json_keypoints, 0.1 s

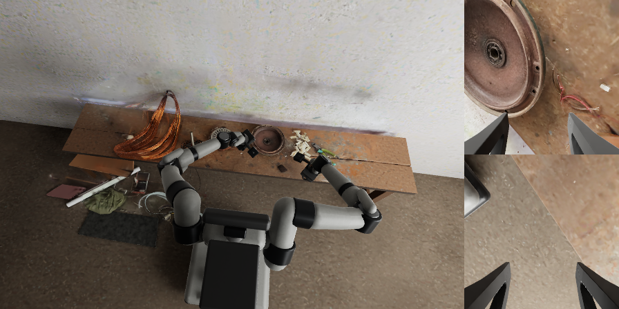R 377 -345 111, 6 7 -100, 82 -58 1, 51. L 529 -34 113, 31 -37 -87, -56 68 -49, 45. Camera -155 10 1281, 46 3 -89, 10 -99 2
{"right": {"points": [369.4, -352.6, 230.5, 347.9, -324.2, 110.6, 405.7, -364.9, 111.4]}, "left": {"points": [491.8, 10.2, 217.7, 511.1, -12.4, 97.0, 547.4, -56.6, 128.7]}}

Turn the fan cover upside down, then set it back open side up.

{"done": true}
